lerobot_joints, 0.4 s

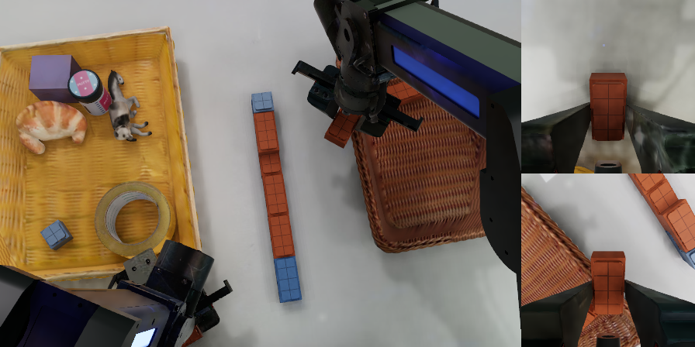R joints 4 140 99 -49 0 51, 435 -201 108, -3 -1 -100, 70 72 -2, 31. L joints -38 135 49 -4 0 -52, 225 89 19, -2 1 -100, -28 96 1, 31. Camera 210 -22 802, 25 -6 -97, -24 -97 0
{"right_j1.pos": 4.3, "right_j2.pos": 140.3, "right_j3.pos": 98.7, "right_j4.pos": -48.9, "right_j5.pos": 0.4, "right_j6.pos": 50.8, "right_grip.pos": 37, "left_j1.pos": -38.1, "left_j2.pos": 134.9, "left_j3.pos": 49.2, "left_j4.pos": -3.6, "left_j5.pos": -0.1, "left_j6.pos": -51.6, "left_grip.pos": 37}

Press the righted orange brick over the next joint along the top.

{"right_j1.pos": 12.2, "right_j2.pos": 137.8, "right_j3.pos": 93.8, "right_j4.pos": -45.5, "right_j5.pos": 1.0, "right_j6.pos": 39.6, "right_grip.pos": 0, "left_j1.pos": -38.0, "left_j2.pos": 134.9, "left_j3.pos": 49.2, "left_j4.pos": -3.6, "left_j5.pos": 0.0, "left_j6.pos": -51.6, "left_grip.pos": 0}
